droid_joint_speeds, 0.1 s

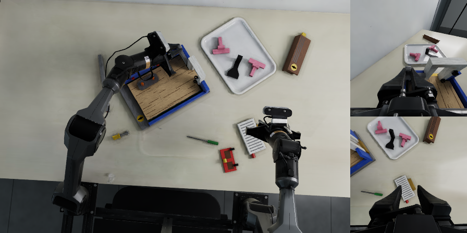R joints -5 74 -47 2 46 -5, 281 -319 156, 40 0 -92, -2 -100 0, 41. L joints -18 135 -98 93 -35 -75, 536 -4 115, 49 -74 -45, -83 -55 0, 14. Camera 127 -26 1315, 14 1 -99, 7 -100 0

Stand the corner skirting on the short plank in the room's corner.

[0.00, 0.00, 0.00, 0.00, 0.00, 0.00, 0.58, 0.00, 0.01, -0.01, 0.03, -0.01, -0.04, 1.00]
